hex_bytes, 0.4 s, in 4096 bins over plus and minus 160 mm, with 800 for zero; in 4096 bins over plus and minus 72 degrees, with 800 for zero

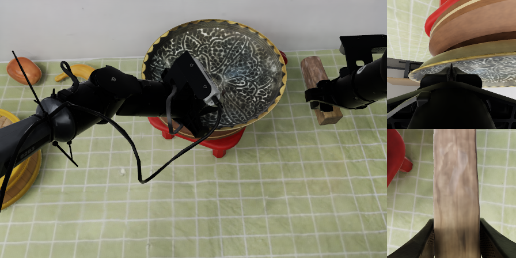R 247 548 393, -17 91 38, 98 11 16, 37. L 32 527 373, 74 59 34, -43 2 90, 5. Camera 709, -1 86 52, 100 1 0

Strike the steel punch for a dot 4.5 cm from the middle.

6968D4B7E7A678D7CAFFF7FF7DD7E98058067F8FFF
